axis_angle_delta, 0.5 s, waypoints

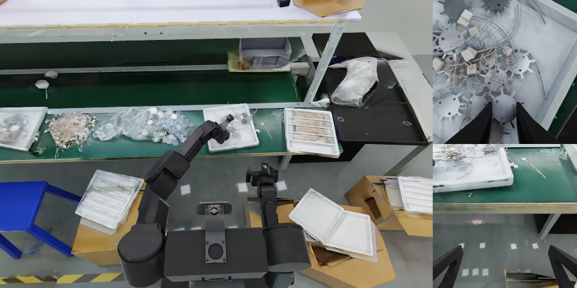R 436 -228 7, 92 1 -40, 1 -100 -1, 99. L 607 -72 41, 34 -45 -83, -79 -61 1, 26. Camera -147 1 1083, 56 -2 -83, -4 -100 0

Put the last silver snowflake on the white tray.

left position: -0.6 -0.5 -1.2; rotation: 0.35 0.49 -0.80 1.5; gripper: 2.0
